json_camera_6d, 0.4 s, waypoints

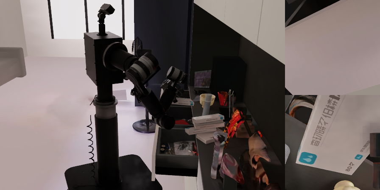R 224 25 1949, 55 82 14, -32 36 -88, 54, tips -105 -52 140, -138 -145 127, -88 -136 135, -65 -154 128. L 57 33 2545, 73 7 68, 63 30 -71, 114, tips -112 41 144, -161 174 130, -135 196 130, -109 215 121. Base. Camera 821, 0 -94 -34
{"right": {"position": [0.224, 0.025, 1.949], "rotation": [0.773, -0.436, -0.462, -0.320, 0.360, -0.876], "gripper": 0.054, "thumb": [-0.105, -0.052, 0.140], "index": [-0.138, -0.145, 0.127], "middle": [-0.088, -0.136, 0.135], "ring": [-0.065, -0.154, 0.128]}, "left": {"position": [0.057, 0.033, 2.545], "rotation": [0.255, -0.951, -0.176, 0.632, 0.302, -0.714], "gripper": 0.114, "thumb": [-0.112, 0.041, 0.144], "index": [-0.161, 0.174, 0.130], "middle": [-0.135, 0.196, 0.130], "ring": [-0.109, 0.215, 0.121]}, "base": [0.000, 0.000, 0.000]}

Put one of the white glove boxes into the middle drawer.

{"right": {"position": [0.217, 0.033, 2.060], "rotation": [0.741, -0.346, -0.576, -0.471, 0.344, -0.812], "gripper": 0.053, "thumb": [-0.105, -0.052, 0.140], "index": [-0.137, -0.145, 0.127], "middle": [-0.088, -0.136, 0.135], "ring": [-0.065, -0.155, 0.128]}, "left": {"position": [0.057, 0.033, 2.545], "rotation": [0.256, -0.951, -0.175, 0.633, 0.302, -0.713], "gripper": 0.114, "thumb": [-0.112, 0.041, 0.144], "index": [-0.161, 0.174, 0.130], "middle": [-0.135, 0.196, 0.130], "ring": [-0.109, 0.215, 0.122]}, "base": [0.000, 0.000, 0.001]}
